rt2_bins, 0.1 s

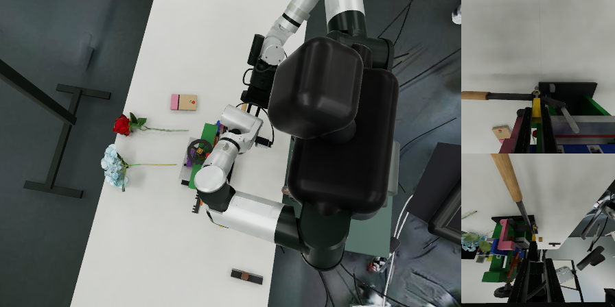R 202 -170 189, 8 68 -72, -100 9 -3, 21. L 229 -66 134, 1 0 -100, 1 100 0, 12. Camera 198 234 1250, 5 -22 -97, -98 -22 0

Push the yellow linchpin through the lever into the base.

0 128 128 128 128 128 128 193 128 128 127 128 128 128 255
